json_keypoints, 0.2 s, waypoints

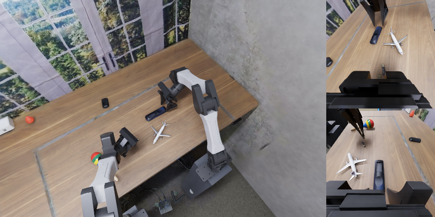R 422 -232 36, 1 77 -64, 100 -5 -4, 55. L 334 66 41, 32 -67 -67, -95 -24 -22, 8. Camera -48 97 991, 42 -28 -86, -56 -83 0
{"right": {"points": [420.2, -323.7, 113.1, 384.0, -230.0, 37.3, 459.3, -233.7, 34.4]}, "left": {"points": [295.4, 147.0, 120.6, 321.1, 63.0, 37.6, 347.3, 69.7, 43.6]}}

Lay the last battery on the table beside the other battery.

{"right": {"points": [422.3, -329.1, 129.6, 386.5, -236.7, 52.1, 462.2, -239.1, 51.2]}, "left": {"points": [290.0, 159.3, 120.5, 326.0, 75.5, 41.8, 344.5, 81.1, 46.9]}}
